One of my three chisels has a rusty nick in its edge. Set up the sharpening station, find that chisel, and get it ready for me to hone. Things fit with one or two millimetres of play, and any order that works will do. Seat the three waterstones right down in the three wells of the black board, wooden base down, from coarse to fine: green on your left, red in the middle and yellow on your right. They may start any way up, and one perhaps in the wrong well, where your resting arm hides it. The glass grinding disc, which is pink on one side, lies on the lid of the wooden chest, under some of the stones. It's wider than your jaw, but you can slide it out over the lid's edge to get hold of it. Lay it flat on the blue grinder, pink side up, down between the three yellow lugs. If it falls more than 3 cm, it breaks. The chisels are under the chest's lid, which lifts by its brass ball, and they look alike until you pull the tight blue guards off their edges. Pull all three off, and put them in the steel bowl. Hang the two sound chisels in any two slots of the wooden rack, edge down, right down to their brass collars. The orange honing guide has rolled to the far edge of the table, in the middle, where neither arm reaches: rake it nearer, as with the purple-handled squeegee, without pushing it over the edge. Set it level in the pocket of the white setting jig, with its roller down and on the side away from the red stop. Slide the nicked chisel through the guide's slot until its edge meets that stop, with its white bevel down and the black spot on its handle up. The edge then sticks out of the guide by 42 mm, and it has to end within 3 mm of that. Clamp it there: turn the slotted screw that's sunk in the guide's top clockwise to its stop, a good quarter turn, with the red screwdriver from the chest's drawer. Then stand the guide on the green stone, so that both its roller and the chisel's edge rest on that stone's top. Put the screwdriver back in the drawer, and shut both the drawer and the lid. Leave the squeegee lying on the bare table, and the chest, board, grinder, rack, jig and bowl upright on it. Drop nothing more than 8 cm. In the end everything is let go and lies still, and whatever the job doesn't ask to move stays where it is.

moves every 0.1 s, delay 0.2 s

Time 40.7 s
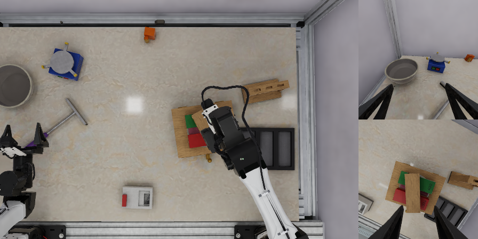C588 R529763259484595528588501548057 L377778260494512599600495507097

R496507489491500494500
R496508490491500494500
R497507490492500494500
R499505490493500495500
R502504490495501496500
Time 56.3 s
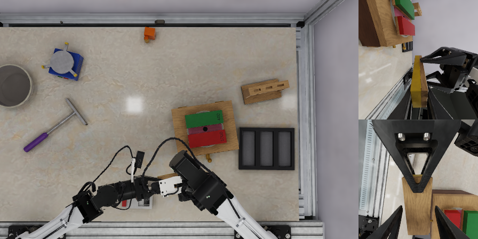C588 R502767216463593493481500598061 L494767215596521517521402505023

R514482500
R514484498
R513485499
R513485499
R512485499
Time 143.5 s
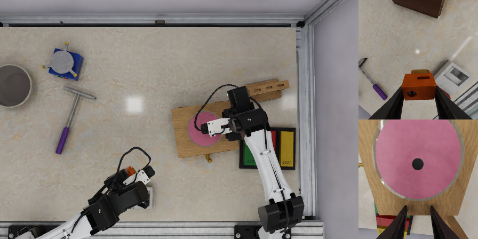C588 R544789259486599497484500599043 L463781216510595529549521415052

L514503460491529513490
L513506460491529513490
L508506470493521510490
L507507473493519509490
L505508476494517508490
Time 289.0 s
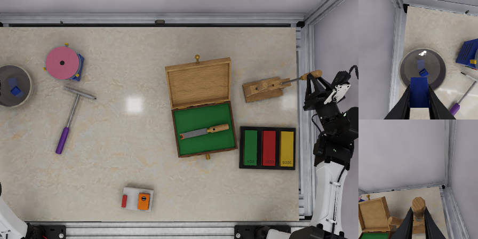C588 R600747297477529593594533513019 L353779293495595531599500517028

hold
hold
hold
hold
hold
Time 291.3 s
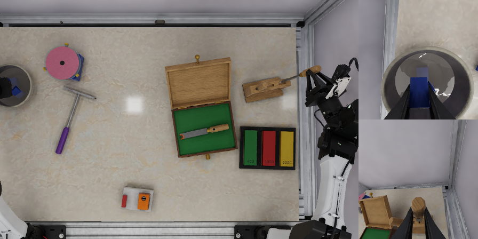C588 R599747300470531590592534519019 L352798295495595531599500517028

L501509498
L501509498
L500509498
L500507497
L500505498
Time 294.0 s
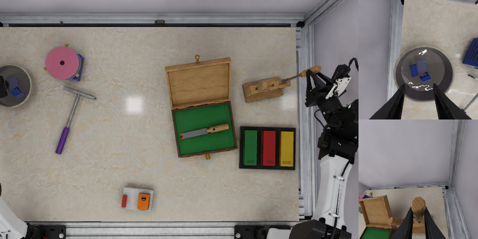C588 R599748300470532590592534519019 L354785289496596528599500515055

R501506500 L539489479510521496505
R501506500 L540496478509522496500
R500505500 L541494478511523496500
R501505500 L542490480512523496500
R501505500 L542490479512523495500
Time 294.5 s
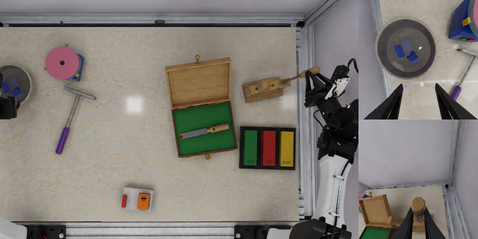C588 R600749299470532590592534518019 L365785276505596528600497495060

R501504501 L542491479512523495507
R501504500 L543493477512524495507
R501504500 L542496476511523495505
R502503500 L543496475511523494504
R502503500 L543496475511523494500
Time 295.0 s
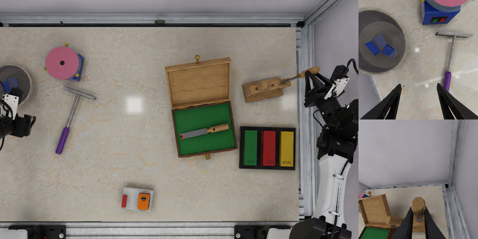C588 R600750299470532590592534518019 L378786264515594531596494472066

R503502501 L542496474510523494500
R502502501 L543497473510524493505
R502502501 L543497472510524493505
R502501501 L543499471509523493500
R502501501 L543499470509523493500
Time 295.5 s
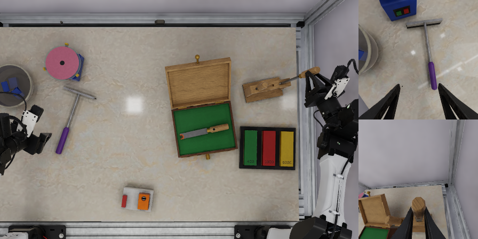C588 R600751300470532590592535518019 L390788253527591531586492450074

R503501501 L544499470509523492500
R503501501 L542500470509522492500
R501501500 L542500469509523492507
R499500500501500497490 L542500468508523492507
R498500499501500496490 L542500469508522492505
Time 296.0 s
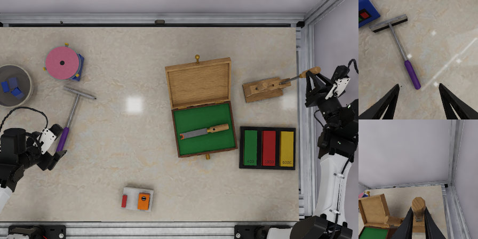C588 R601751300470532590592535519019 L403790242538588527571491431076

R497500499502501495490 L542501468508522491505
R496501499502501494490 L542502467507522491505
R495501498502501493490 L540501467507522490500
R495501497501502492490 L541501467507522490500
R494501497501502491490 L541501465507522490500
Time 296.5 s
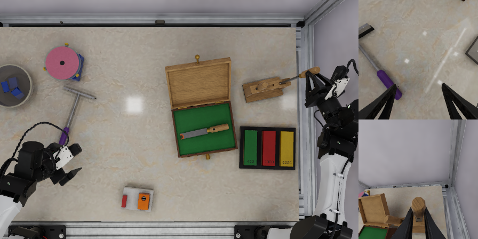C588 R600751300469531590592534520019 L416792230548586521552491415084

R493502497501502490490 L541501466507522490500
R493503496501503489490 L541501465507522490507
R492504496501503489490 L540501466506522489507
R493504496500504489490 L539501466506521489505
R493505497500504490490 L539501465506521489505
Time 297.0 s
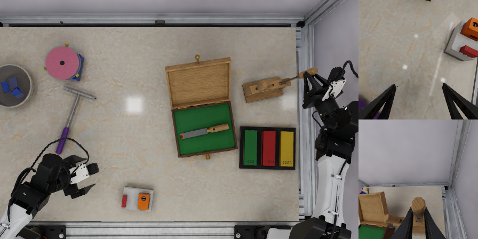C588 R598751299470530590594527523019 L430795218556582511530493405091

R493507497500504490490 L539501465506521489500
R493507497500504490490 L537501466505520489500
R495507498499504492490 L528499475504515490500
R496508498499504493490 L523500478503513491500
R497508498498503493490 L520502480501512492500
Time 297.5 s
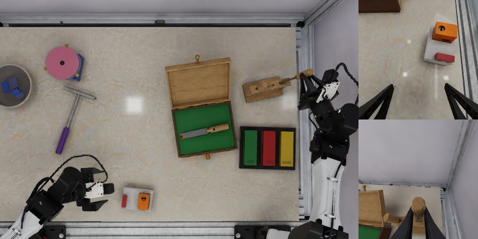C588 R596751298472530591596519523020 L442796207563578502508496400095

R497508497498503493490 L519504478501512493500
R497508497498504494490 L517504478500511493500
R497508497498504494490 L514503480500510494500
R498508497498504495490 L513502483500509494500
R498507497498504495490 L511502484500508494500
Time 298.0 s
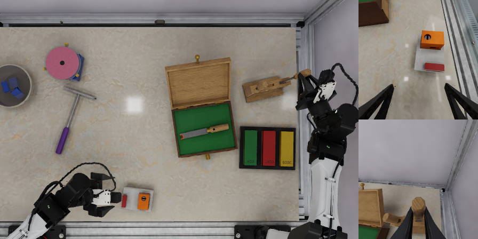C588 R594751298473530591596515524020 L448797203566575498499499400095

R499507497498504495490 L511502484500508494500
R498508497498504495490 L510502484500508494500
R499507497498504495490 L509502484499508495500
R499507497497504496490 L507502486499507495500
R500507498497504496490 L505502487499506496500
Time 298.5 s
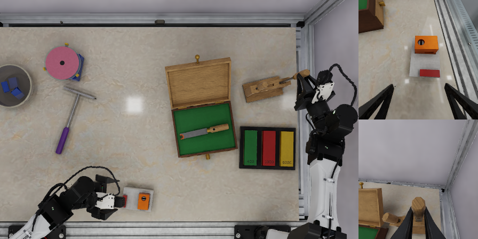C588 R594751298473530592596513524020 L451797201567574496494500400095

R500507498497504496490 L504501489499505496500
R501507498497504497490 L503501489499505496500
R502506497497503498490 L502501490499504496500
R503505497498502499490 L502501490499504496500
R504504498 L502501491499504497500
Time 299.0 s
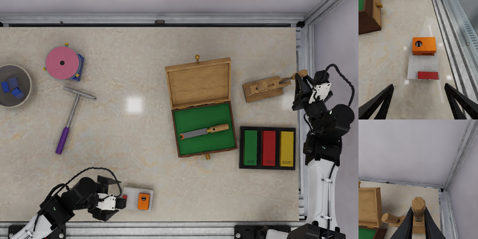C588 R593752298476531592597510522019 L452797200567574495492500400095

R503504498 L502499494499503497500
R502503498 L502497497500502498500
R501502499
hold
R499497500
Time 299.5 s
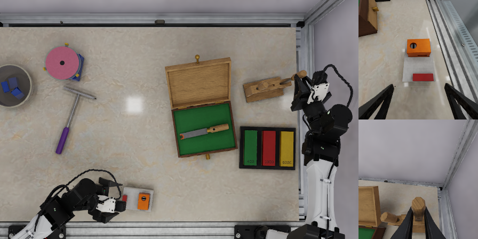C588 R593754297478534591598509520020 L452798197569572491489499401095

R499497500
R499497500
R499497500
R499497500
R499497500
R500497500
R500497500
R500497500
R500497500
R500497500
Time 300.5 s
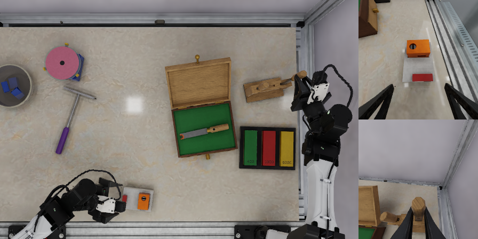C588 R593754297478534591598509520020 L453797197570571491489499401095

R500497501
R500497501
R499497501
R499497501
R496501498501501497490 L504506500
R493505495502502493490 L509510500
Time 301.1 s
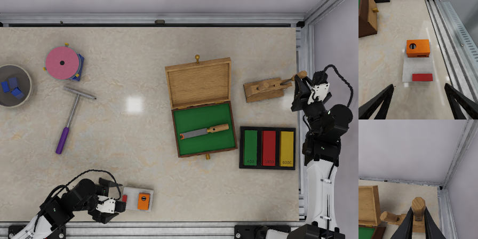C588 R593754297478534591597509520019 L452797197569571491489499401095

R491513495503502491490 L513514500500500500500
R490520495502502490490 L515518503
R492530499501501491490 L515516505
R493533501500501493490 L515512507502498499500
R495528502500500495490 L512507508502498498500
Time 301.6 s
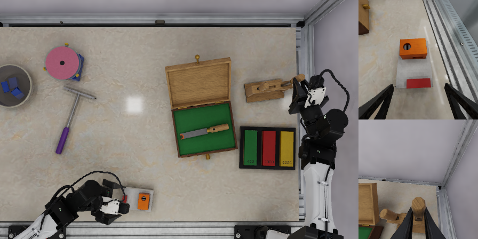C588 R592757295481533592598504519020 L455802195568572488486497401095

R495530503500500496490 L511506508502497498500
R496531504499500497490 L511505508502497498500
R496531504499500497490 L511506507502497498500
R496529505499500497490 L510507506501497499500
R496525504499500497490 L508506507501497499500
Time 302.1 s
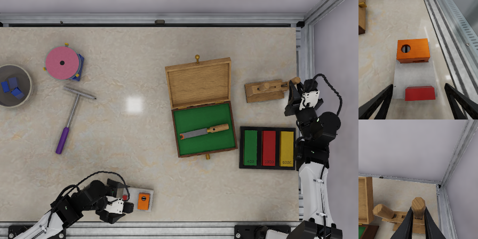C588 R592764294481532593598502519020 L458804195568572488485498401095

R496523504499500497490 L507505507501497499500
R496522504500500497490 L507504507501497499500
R496519504500500497490 L507504506
R495519504500500497490 L507505506
R496517504500500497490 L508505506
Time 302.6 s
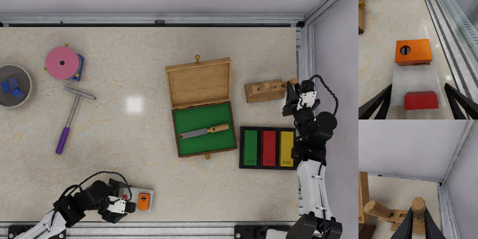C588 R592769294481533593598503519019 L459805195569572489486498401095

R496515504500500497490 L507504507
R496513504500500497490 L506503507
R495511504500500497490 L506501507
R495510504500500497490 L506501507
R495510503500500497490 L505501507
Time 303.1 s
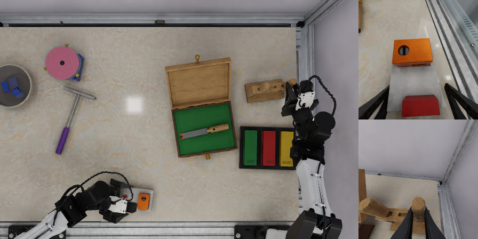C588 R592770295481533592598503519019 L460806195569572489486498401095

R496509503500500497490 L505501506
R496505502 L504499505
R497504501 L504498504
R498505500 L503497502
R498504499 L502498502
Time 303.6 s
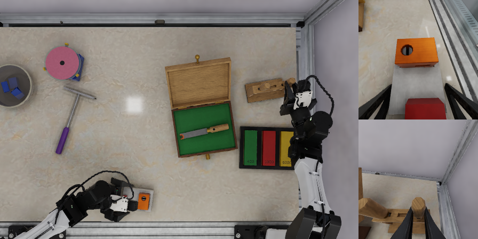C588 R591772296483532593598499518019 L461807196569572491488499401095

R498504499 L502498501
R499504499 L501498501
R499504499 L501498501
R499504499
R499504499
R499504499
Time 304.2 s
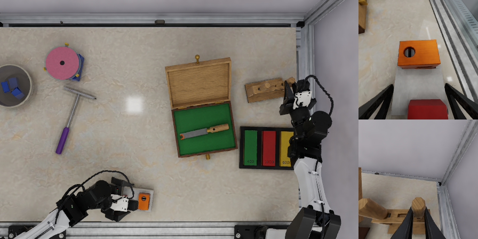C588 R591772296483532593598499518019 L461807197569571491488499401095

R499504499
R499504499
R500504499
R500504499
R500504499
R500504499
R500504499
R500504499
R500504499
R500504499499500500521 L500500499500500500460
R500503499499500500521 L500500499500500500460
R500503499499500500519 L500500499500500500460
R501493501 L500500500500500500460
R502482503506500499500 L500500500500500500460
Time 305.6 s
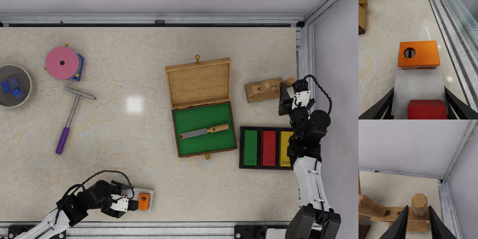C588 R591777295482538591598502519039 L461807197570571491488499401072

R502481503507500499500 L500500500500500500460
R502481503507500498500
R505476489506500498500 L495505498499500503490
R507473475505499498500 L491510496498499505490
R508473465504499498500 L488514495497499507490
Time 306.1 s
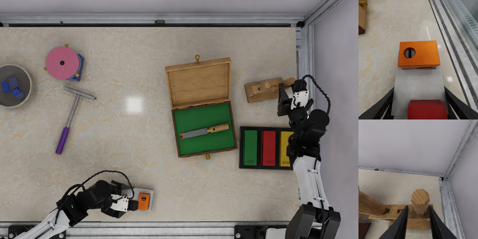C588 R590776295482537591598501519039 L461807197570571491488499401072

R501479469499494494500 L482520493496498510490
R494494474493489491500 L477527490494498513490
R483510480487483489500 L477526490494498513490
R478517481483480488500 L477526490494498513490
R475514483484477488500 L478526491495498513490
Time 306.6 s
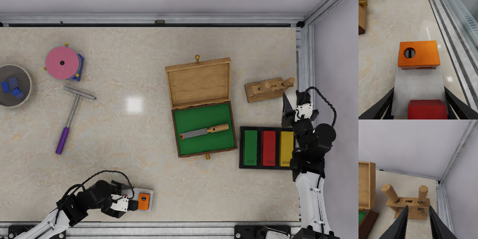C588 R589769285479537590597493525039 L461807197569571491488499401072

R473512482484476488500 L478525491495498513490
R469513480485474488500 L478525491495498513490
R466516478484472489500 L478525490495498512490
R465519477484471491500 L478525490495498512490
R467521477484471492500 L478525491495498512490
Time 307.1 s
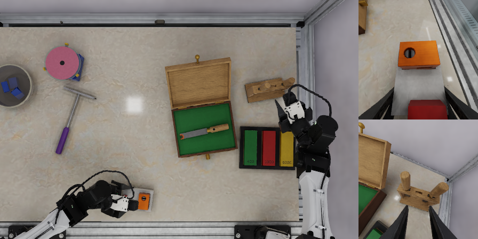C588 R582770281467554577585482549039 L461807197569571491488499401072

R467524475484471494500 L478525490495498512490
R466524474484470495500 L478525490495498512490
R465521473485469497500 L478525490495498512490
R465518473485469498500 L478525490495498512490
R464518471486468500500 L478525490495498512490
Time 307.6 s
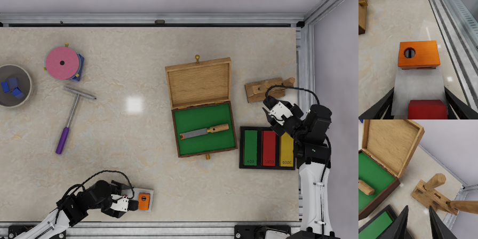C588 R573775276453568557563480575039 L461807197569571491488499401072

R464517470486468501500 L478525490495498512490
R464516469487468503495 L478525491495498512490
R464515468487468504495 L478525491495498512490
R463513467487469506500 L478525491495498512490
R463512467487469508500 L478525490495498512490
